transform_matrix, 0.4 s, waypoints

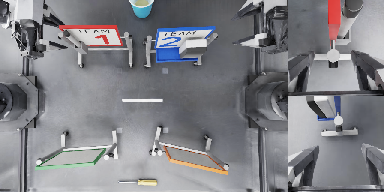R 181 -247 220, -2 56 -83, 100 2 -1, 56. L 182 222 167, -1 -56 -83, -100 0 2, 47. Camera -7 -9 722, 4 0 -100, 0 -100 0
right matrix: -0.008 1.000 -0.020 0.181 0.828 0.017 0.561 -0.247 0.561 -0.012 -0.828 0.220; gripper: 0.056
left matrix: 0.008 -1.000 -0.014 0.182 -0.828 0.001 -0.561 0.222 0.561 0.016 -0.828 0.167; gripper: 0.047

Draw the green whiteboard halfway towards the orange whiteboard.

right matrix: -0.007 1.000 -0.020 0.181 0.828 0.017 0.561 -0.247 0.561 -0.013 -0.828 0.220; gripper: 0.057
left matrix: 0.006 -1.000 -0.008 0.182 -0.821 0.000 -0.570 0.221 0.570 0.010 -0.821 0.172; gripper: 0.049
